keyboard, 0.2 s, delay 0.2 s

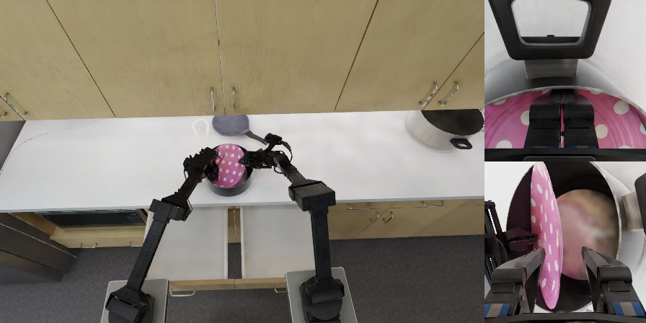R 0 1039 658, -64 66 40, 75 65 14, 41. L -163 1120 653, -16 98 13, -36 -18 91, 0. Camera 1179, -1 84 54, 100 1 0

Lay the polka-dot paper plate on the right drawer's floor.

R> x41 L> a1
